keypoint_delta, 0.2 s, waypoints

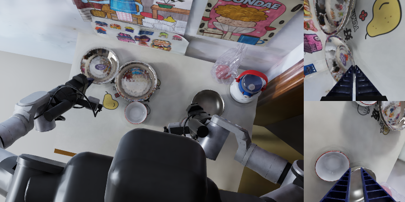R 135 1350 165, -23 93 30, -19 -34 92, 23. L -229 1407 304, 48 74 48, -34 66 -67, 7. Camera 1435, 0 99 16, 100 0 0

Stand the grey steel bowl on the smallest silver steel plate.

R533496493498502488502502500 L494494501502495505497505496
